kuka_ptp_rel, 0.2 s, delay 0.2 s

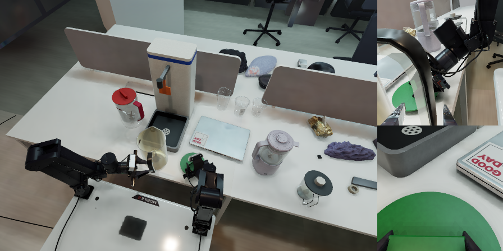R joints 4 88 9 50 -30 -18, 297 -185 33, 70 57 -43, 64 -77 0, 64. L joints -57 76 10 65 15 12, 157 -11 157, 32 -95 -4, -94 -31 -16, 35. Camera -210 -290 1056, 58 15 -80, 27 -96 1

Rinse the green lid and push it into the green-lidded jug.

R: PTP_REL {A1 -0.01, A2 -0.21, A3 0.08, A4 0.23, A5 0.18, A6 -0.23}
R: GRIP(22.9)
L: PTP_REL {A1 0.22, A2 -0.29, A3 0.00, A4 -0.29, A5 0.08, A6 0.03}
L: GRIP(36.1)
